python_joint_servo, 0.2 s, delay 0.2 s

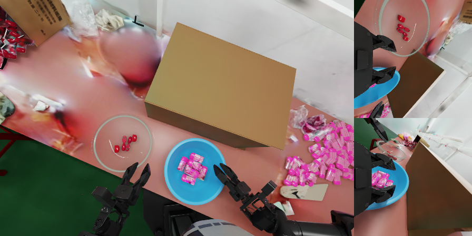R joints -8 -75 88 -143 -66 -39 -38, 262 -113 175, 75 42 -51, 1 -78 -63, 55. L joints 57 24 32 -145 70 38 -2, 291 243 177, 75 -41 -52, -9 -84 53, 54. Camera 350 185 910, 20 -15 -97, -6 -99 14
right.servo_j([-0.135, -1.304, 1.532, -2.495, -1.143, -0.683, -0.657])
right.gripper.move(0.055)
left.servo_j([1.002, 0.424, 0.554, -2.535, 1.228, 0.670, -0.038])
left.gripper.move(0.054)

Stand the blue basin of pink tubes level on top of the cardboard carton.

right.servo_j([-0.094, -1.350, 1.559, -2.498, -1.127, -0.734, -0.646])
left.servo_j([0.996, 0.432, 0.509, -2.544, 1.214, 0.682, -0.027])
left.gripper.move(0.055)
